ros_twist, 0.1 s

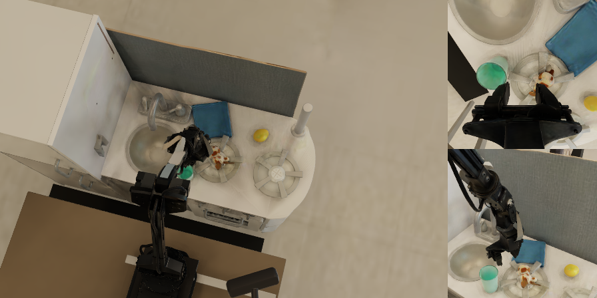R 299 15 106, -1 -3 -100, 92 -40 0, 41. Camera 30 -155 1368, 23 8 -97, 27 -96 -2

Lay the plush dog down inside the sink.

twist: {linear: {x: 0.032, y: -0.040, z: -0.009}, angular: {x: -0.07, y: -0.10, z: -0.28}}
gripper: {position: 0.055}
